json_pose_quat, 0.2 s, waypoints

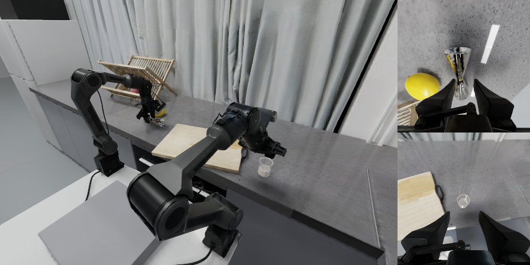R 191 -321 147, 63 -13 -76, -16 -99 4, 63. L 288 320 37, 19 19 -96, -97 -10 -21, 38. Camera -317 -421 499, 71 48 -51, 56 -83 0
{"right": {"position": [0.191, -0.321, 0.147], "rotation": [0.047, 0.936, -0.069, 0.342], "gripper": 0.063}, "left": {"position": [0.288, 0.320, 0.037], "rotation": [0.135, -0.741, 0.658, -0.010], "gripper": 0.038}}

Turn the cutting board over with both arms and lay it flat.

{"right": {"position": [0.196, -0.322, 0.144], "rotation": [0.086, 0.927, 0.015, 0.364], "gripper": 0.062}, "left": {"position": [0.271, 0.299, 0.068], "rotation": [0.139, -0.738, 0.660, -0.020], "gripper": 0.078}}
